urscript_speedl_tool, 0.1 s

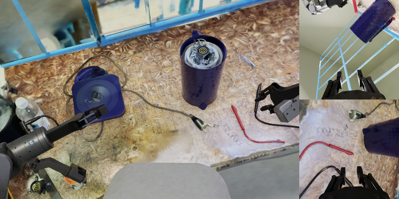R 259 742 458, -61 76 22, -49 -58 65, 25. L -171 591 369, 88 -2 48, -32 72 62, 33. Camera 845, -8 83 55, 100 9 0

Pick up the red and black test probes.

speedl(in_tool([0.011, 0.010, 0.025, 0.22, -0.02, -0.37]), a=5) # right
rq_move(169) # right
speedl(in_tool([0.024, -0.015, 0.056, 0.21, 0.15, 0.58]), a=5) # left
rq_move(140) # left
